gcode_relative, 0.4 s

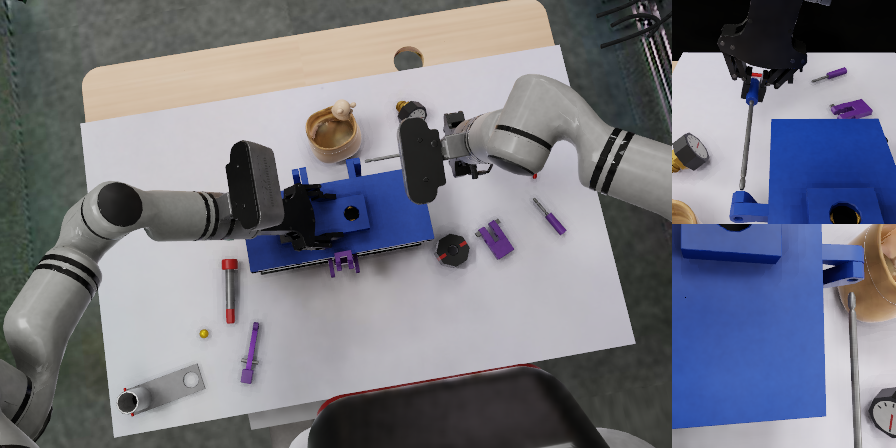R 398 -175 99, 26 0 -97, 97 1 26, 13. L 322 17 118, 0 -72 -70, -100 -1 0, 50. Camera 155 35 984, 18 -3 -98, -17 -98 0

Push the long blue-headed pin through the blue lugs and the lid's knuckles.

T1 G91 G1 X1.0 Y4.5 Z-1.2 A2.1 B0.3 C0.6 S0.0
T2 G91 G1 X0.0 Y0.0 Z0.0 A0.0 B0.0 C0.0 S7.7
